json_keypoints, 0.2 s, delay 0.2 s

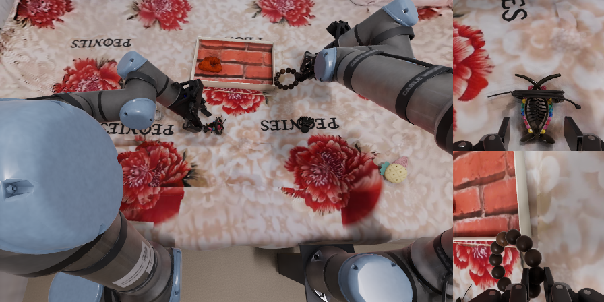R 615 -262 116, 15 48 -86, -14 -85 -50, 18. L 479 63 45, -5 -57 -82, -99 12 -2, 58. Camera 72 5 737, 39 -1 -92, -1 -100 1
{"right": {"points": [597.2, -319.4, 219.9, 617.8, -245.4, 125.7, 612.3, -277.7, 106.8]}, "left": {"points": [485.1, 131.5, 143.6, 440.5, 68.0, 44.1, 517.8, 58.9, 45.7]}}

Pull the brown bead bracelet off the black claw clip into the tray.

{"right": {"points": [741.6, -241.3, 208.6, 760.0, -171.9, 112.0, 757.0, -189.0, 101.3]}, "left": {"points": [480.7, 114.8, 120.0, 437.5, 50.9, 20.2, 514.8, 42.1, 22.7]}}
